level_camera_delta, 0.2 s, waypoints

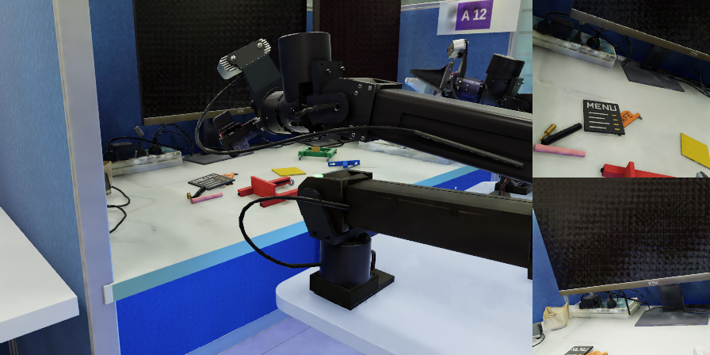R 335 34 999, -92 -24 30, 24 26 94, 87. L -26 81 682, -48 13 87, 78 -40 49, 87. Camera 267, 0 26 97, 100 0 0

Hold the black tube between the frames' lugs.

R491511514508492488490 L489512516486509501484
